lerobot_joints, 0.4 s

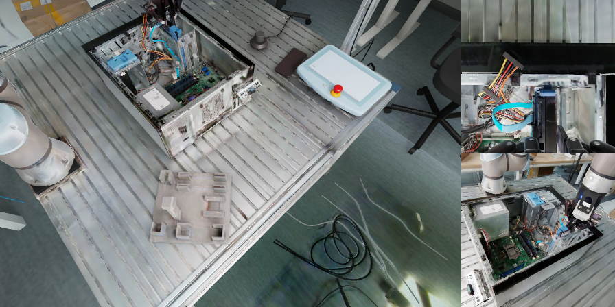R joints 86 -78 100 -113 -91 87, 564 94 175, 0 -1 -100, 100 1 0, 24. Camera 195 -617 728, 31 33 -89, 74 -67 0
{"j1.pos": 86.3, "j2.pos": -77.9, "j3.pos": 99.8, "j4.pos": -112.6, "j5.pos": -90.5, "j6.pos": 86.8, "grip.pos": 28}

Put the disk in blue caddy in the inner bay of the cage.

{"j1.pos": 86.3, "j2.pos": -77.8, "j3.pos": 99.8, "j4.pos": -112.7, "j5.pos": -90.5, "j6.pos": 86.8, "grip.pos": 43}
